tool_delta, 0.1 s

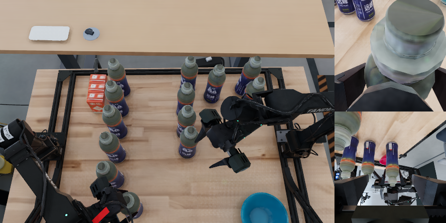R 98 727 210, -64 70 -33, 45 -1 -89, 79. L -127 830 85, 62 71 34, 48 0 -88, 64. Camera 1018, -1 91 42, 100 1 0

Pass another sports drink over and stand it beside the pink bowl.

R500500500500500500501 L453469467498503503459
